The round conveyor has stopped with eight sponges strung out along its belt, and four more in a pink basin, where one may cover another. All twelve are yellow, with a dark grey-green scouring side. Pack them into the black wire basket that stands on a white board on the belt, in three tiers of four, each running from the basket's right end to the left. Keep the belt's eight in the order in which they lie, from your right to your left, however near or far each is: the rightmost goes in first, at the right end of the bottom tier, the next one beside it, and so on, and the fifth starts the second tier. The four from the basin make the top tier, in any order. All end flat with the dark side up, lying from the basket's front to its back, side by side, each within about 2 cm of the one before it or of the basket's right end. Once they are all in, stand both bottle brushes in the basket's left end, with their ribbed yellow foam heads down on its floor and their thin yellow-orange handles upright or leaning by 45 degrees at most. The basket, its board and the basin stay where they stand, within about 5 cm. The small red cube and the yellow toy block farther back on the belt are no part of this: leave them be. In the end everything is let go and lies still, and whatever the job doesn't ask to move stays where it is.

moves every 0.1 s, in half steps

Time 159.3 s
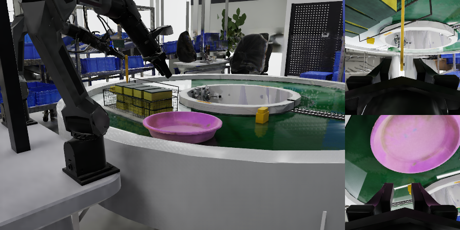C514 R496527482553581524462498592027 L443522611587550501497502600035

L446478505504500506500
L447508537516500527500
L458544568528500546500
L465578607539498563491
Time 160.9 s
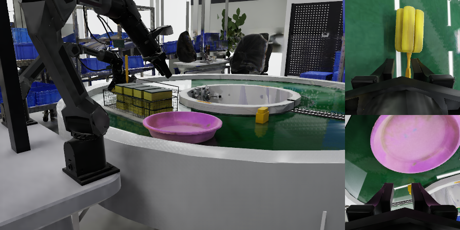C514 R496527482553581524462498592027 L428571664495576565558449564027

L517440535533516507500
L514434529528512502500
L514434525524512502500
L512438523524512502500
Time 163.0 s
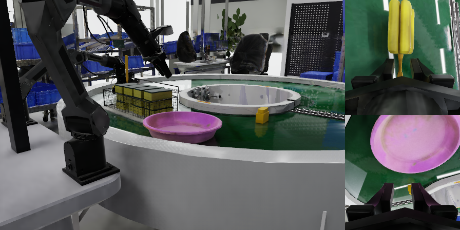C514 R496527482553581524462498592027 L433573672501571570560443556027

L494516499
L496514496
L496514496
L496512498
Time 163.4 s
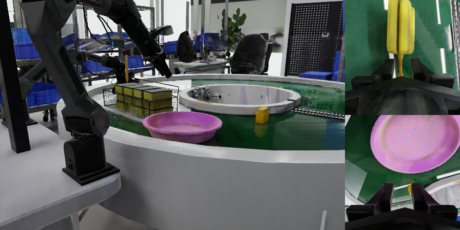C514 R496527482553581524462498592027 L433573672502572569559443557027

L496512498
L496510498
L498504498
hold
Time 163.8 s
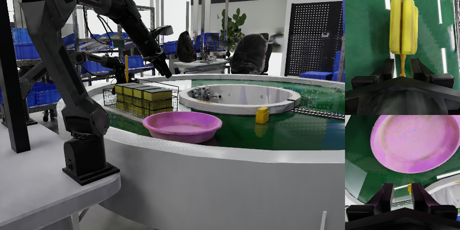C514 R496527482553581524462498592027 L432574672501573569559444558027

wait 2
L502502502500500500495
L504502504500500500495
L509502507
L511500509
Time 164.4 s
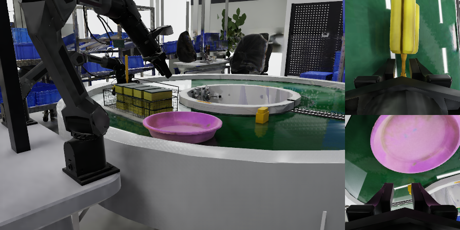C514 R496527482553581524462498592027 L433576672501573568560445558023

L509496507
L504496502
L504496500
L504496500
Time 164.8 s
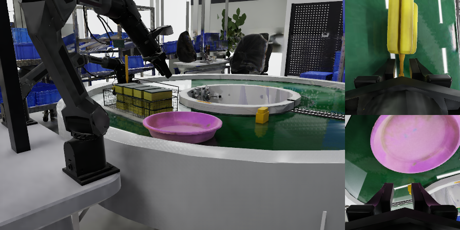C514 R496527482553581524462498592027 L433576673501573568560445558023

L504496500
L504496500
L504496500
L502496500
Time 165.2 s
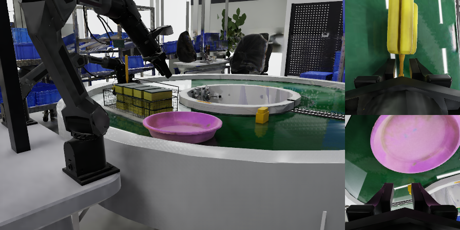C514 R496527482553581524462498592027 L433576673501573568559445558023

L502496500502500500477
L502498500502500500477
L502498500502500500490
L502498500502500500493
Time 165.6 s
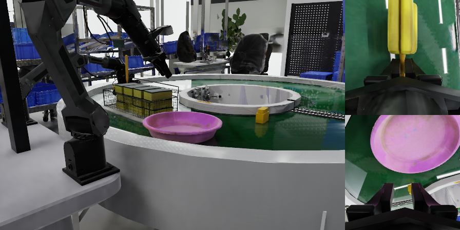C514 R496527482553581524462498592027 L434576673501573568559445558007

L500498500500500500493
L500498502500500500493
hold
hold
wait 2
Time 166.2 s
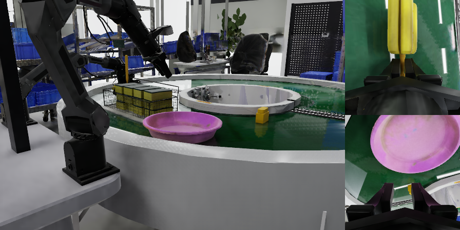C514 R496527482553581524462498592027 L434575673501573569559444558007

L498492498
L498484496
L493466493504494496493
L491446491507490489493
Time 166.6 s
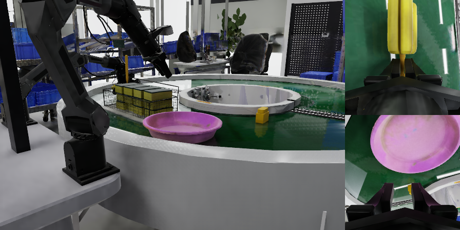C514 R496527482553581524462498592027 L433575673500573568559445559007

L487432489516480471493
L485426491522476454493
L487430483519478438493
L490434475514482431493
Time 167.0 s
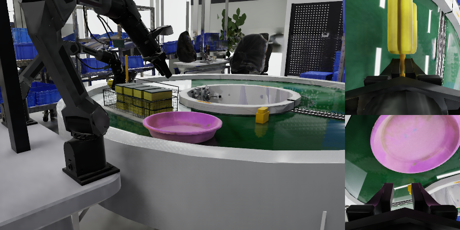C514 R496527482553581524462498592027 L430564670504566575540430560007

L490438455503488421493
L491442439495494414493
L495442412480500407493
L499442392470504402493
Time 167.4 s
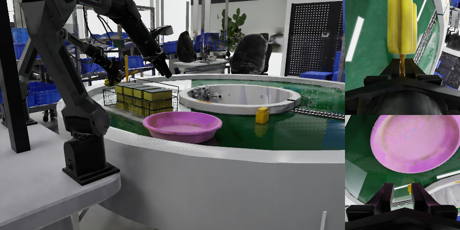C514 R496527482553581524462498592027 L427552659531559575499422562007

L503440375460508403493
L509440371456508405493
L512462407462508433493
L516464400457514439493
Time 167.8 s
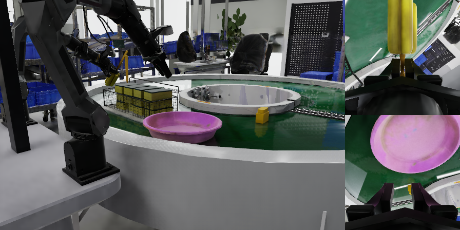C514 R496527482553581524462498592027 L428541642556551565471439573007

L514462386451518438493
L513452366440520433493
L514442360436524435493
L515444368435524445493
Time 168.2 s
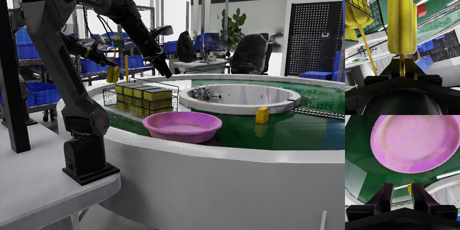C514 R496527482553581524462498592027 L430528619581541543466472590007

L516450378438526453493
L512472411447520466493
L511490441456514476493
L510508475467504485493
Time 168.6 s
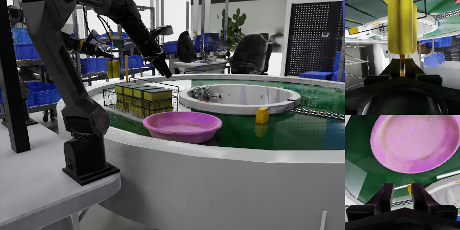C514 R496527482553581524462498592027 L431520603591534524477494597007

L508516497475498490493
L507518511479494492493
L507518513481494494493
L507518513481494494493
